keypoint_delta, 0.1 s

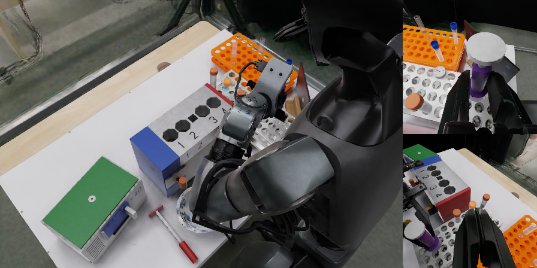R 166 514 586, -90 41 -14, -14 2 99, 0. L 173 599 501, 54 50 68, 79 -1 -61, 17. Camera 773, 0 84 55, 100 0 0

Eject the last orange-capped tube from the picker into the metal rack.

R500500500 L515509494487499511514498490
